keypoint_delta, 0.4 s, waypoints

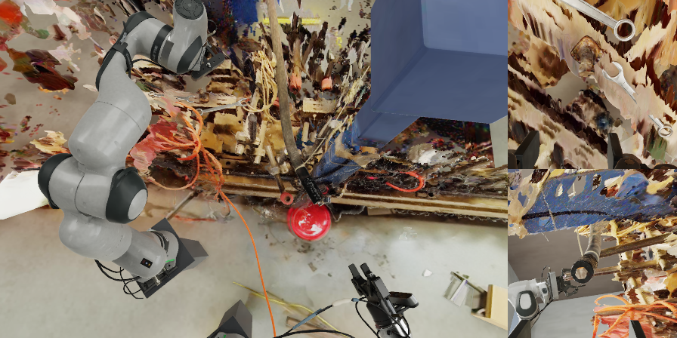R 332 949 -45, -44 0 90, -16 99 -7, 76. L -216 860 641, -18 96 23, -77 1 -64, 56. Camera 2101, 0 96 28, 100 0 0

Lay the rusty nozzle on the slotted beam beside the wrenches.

R500500500500505500501496500 L506460494505500497500503489
